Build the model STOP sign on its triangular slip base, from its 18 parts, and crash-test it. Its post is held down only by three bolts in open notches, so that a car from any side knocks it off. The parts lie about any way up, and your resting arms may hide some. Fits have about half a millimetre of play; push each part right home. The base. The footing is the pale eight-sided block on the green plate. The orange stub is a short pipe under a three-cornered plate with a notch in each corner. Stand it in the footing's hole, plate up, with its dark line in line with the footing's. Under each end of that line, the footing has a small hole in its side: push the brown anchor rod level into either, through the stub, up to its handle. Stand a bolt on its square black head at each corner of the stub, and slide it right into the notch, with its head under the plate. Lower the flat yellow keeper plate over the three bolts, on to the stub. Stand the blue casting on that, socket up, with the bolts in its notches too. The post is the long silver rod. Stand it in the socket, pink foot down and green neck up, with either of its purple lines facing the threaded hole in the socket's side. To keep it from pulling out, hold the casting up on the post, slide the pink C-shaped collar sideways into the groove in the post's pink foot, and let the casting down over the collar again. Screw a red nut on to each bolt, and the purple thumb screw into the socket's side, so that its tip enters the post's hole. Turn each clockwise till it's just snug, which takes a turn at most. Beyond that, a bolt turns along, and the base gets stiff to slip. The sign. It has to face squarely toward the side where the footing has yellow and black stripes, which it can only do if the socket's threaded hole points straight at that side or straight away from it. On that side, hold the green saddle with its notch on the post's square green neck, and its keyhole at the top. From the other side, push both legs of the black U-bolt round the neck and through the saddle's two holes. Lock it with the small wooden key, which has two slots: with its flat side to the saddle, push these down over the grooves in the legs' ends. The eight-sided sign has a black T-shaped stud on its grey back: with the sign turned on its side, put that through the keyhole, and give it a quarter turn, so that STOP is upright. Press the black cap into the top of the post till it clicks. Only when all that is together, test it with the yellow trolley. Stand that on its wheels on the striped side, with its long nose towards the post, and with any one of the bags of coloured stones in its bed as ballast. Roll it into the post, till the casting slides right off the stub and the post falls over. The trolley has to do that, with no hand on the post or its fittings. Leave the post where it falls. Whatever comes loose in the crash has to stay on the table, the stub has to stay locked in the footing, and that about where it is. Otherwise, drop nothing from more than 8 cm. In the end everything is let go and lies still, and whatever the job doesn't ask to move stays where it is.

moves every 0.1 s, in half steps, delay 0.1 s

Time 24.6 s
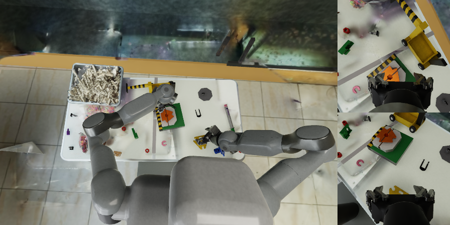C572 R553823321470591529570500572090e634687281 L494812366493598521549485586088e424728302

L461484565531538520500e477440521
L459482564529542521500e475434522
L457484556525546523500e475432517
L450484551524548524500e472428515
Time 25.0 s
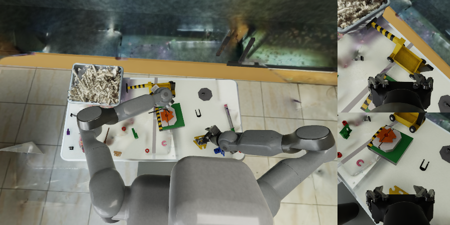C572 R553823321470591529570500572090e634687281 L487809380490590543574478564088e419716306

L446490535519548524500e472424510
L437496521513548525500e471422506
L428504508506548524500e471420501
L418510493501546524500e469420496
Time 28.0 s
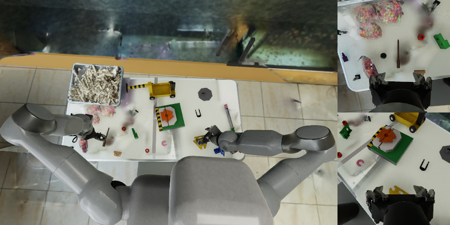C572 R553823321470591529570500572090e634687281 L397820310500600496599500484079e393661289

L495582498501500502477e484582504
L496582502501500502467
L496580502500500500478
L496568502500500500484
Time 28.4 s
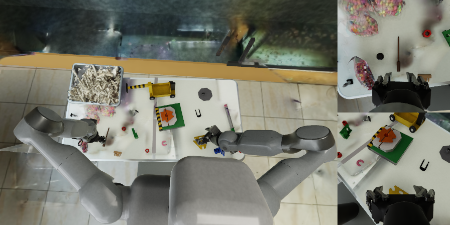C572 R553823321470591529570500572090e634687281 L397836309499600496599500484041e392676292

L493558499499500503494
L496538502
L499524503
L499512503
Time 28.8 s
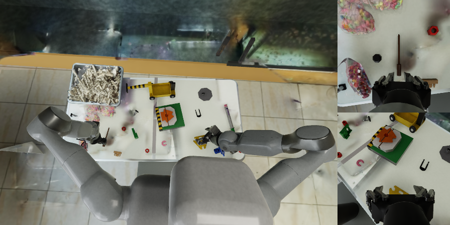C572 R553823321470591529570500572090e634687281 L397846309499600495599501484031e395685296

L501504502
hold
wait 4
L500506504
L502512504499500498500
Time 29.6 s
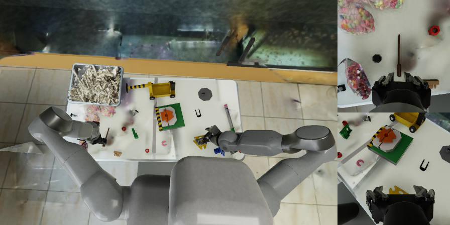C572 R553823321470591529570500572090e634687281 L397847309498600496599501484031e395686296

L501512502
L498510501
L500512500499500498500
L502512499
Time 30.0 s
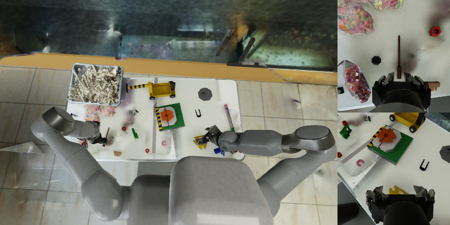C572 R553823321470591529570500572090e634687281 L397849310500600495599500484031e396688297

L497510499
L500510500
L499510498
L501508497
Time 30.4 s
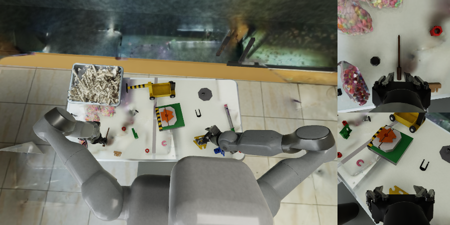C572 R553823321470591529570500572090e634687281 L397851310500600495599499484031e396690297

L499506498
L500506500
L499506498
L500500500
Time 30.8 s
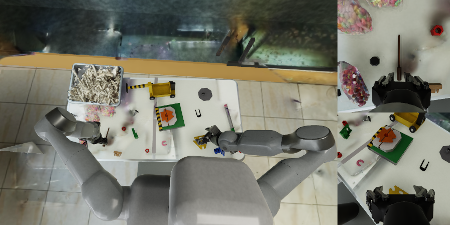C572 R553823321470591529570500572090e634687281 L397852310500600495599499484030e397691297

hold
L500496500
L500494500
L499496498
L495500496
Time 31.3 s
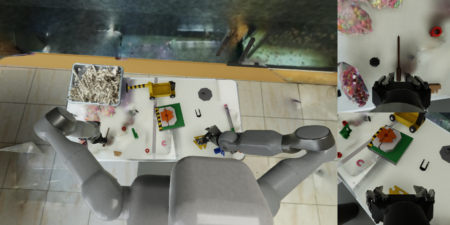C572 R553823321470591529570500572090e634687281 L397851311500600495599499484030e397690297

L495502496
L497502495498500501470
L497502495498500501470
L497500499500500500481
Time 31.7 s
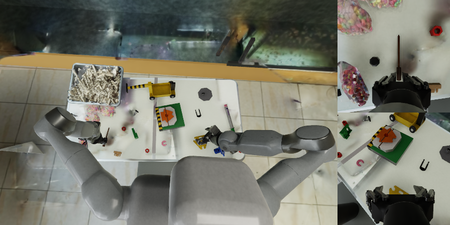C572 R553823321470591529570500572090e634687281 L397852310500600495599499484016e396690297

L499500498500500500488
L499500498500500500488
L499500498500500500488
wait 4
L504470500
L509440500
L547436505502492499490
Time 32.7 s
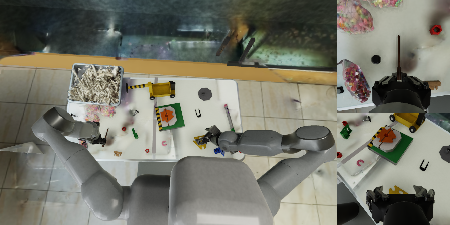C572 R553823321470591529570500572090e634687281 L397848309500600494599500484013e396687297

L581446503502486499490
L610460499503488496490
L619468504503490496490
L627478502501492497490
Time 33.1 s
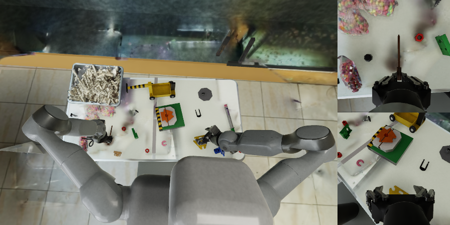C572 R553823321470591529570500572090e634687281 L410838310499600496600501493013e395679296

L624484506501492497490
L624490501501494497490
L621492498501494497490
L625492498501496497490
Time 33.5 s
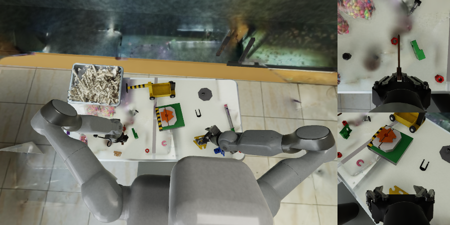C572 R553823321470591529570500572090e634687281 L433835310499600497600501500013e401680301

L622492500501494497490
L623492499501494497490
L622494500501494497490
L623494499501496497490e536546522
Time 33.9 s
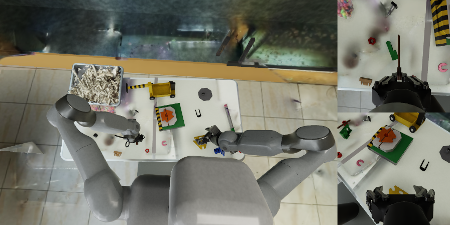C572 R553823321470591529570500572090e634687281 L456834310500600498600500505013e410684308

L622496500502494499490e532556515
L625496498501492497490
L625496503501494497490
L620504506501492497490e552562514
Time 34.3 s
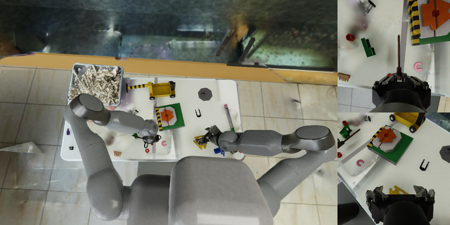C572 R553823321470591529570500572090e634687281 L480833310500600498600501510013e420694313

L617510505501490497490e547576505
L614520502501486497490
L612526503504484498490
L569536503502490499490e539572489
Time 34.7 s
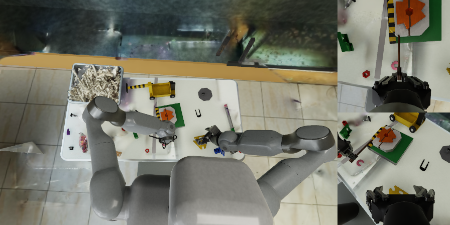C572 R553823321470591529570500572090e634687281 L502836310500600500598500518013e431706315

L534542500e509570478
L510534502
L510520502
L511508503e494524488
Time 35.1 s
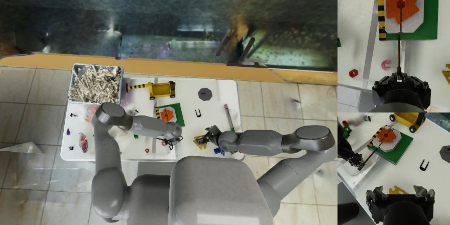C572 R553823321470591529570500572090e634687281 L508843310500600500598500521013e435717313

L508502503e492522488
L506498499
L505498502
L504498503
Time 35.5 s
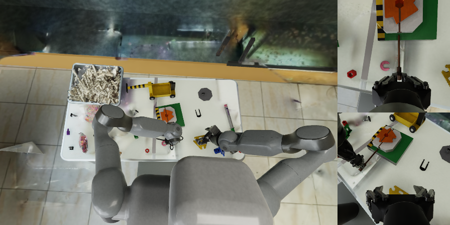C572 R553823321470591529570500572090e634687281 L509844310500600500598500521013e434719311

L504498503
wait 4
L500500504500498500490
L500498509
L498498510e482524482
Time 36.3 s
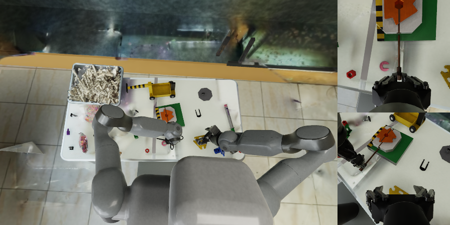C572 R553823321470591529570500572090e634687281 L509844311501600500598499521013e434720311

L497498511e476534476
L497502508
L501500511
L497500515
